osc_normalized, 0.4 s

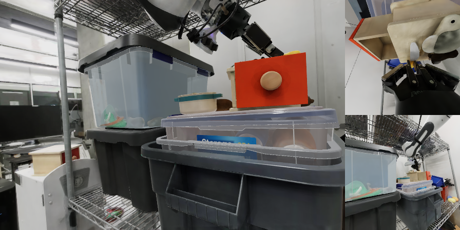R 759 -176 384, 22 -64 -74, 97 23 9, 18. Camera 273 -242 260, 77 64 -2, 64 -77 -6

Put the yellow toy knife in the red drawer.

[-0.308, 0.086, 0.001, 0.155, -0.058, 0.165, 1.00]
